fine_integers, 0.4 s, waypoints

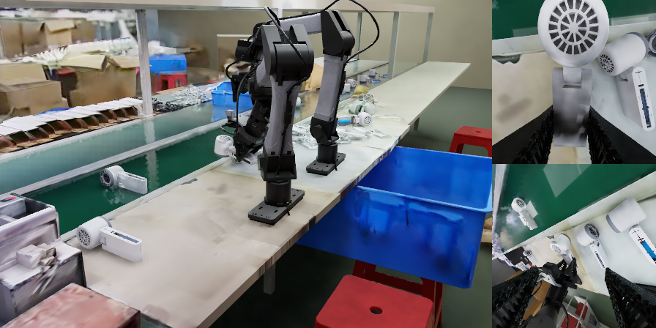R 259 -121 187, 11 50 -86, -44 -75 -49, 94. L 191 18 62, 42 -7 -91, -19 -98 -1, 41. Camera -411 1085 460, 46 -83 -33, -87 -49 0
25930,-12117,18674,-25263,6318,236,9400,19101,1794,6186,30193,-2961,6710,4082

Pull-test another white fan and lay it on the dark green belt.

26449,-11451,18676,-25279,6297,274,9390,22535,3970,9706,30502,-6381,9507,0
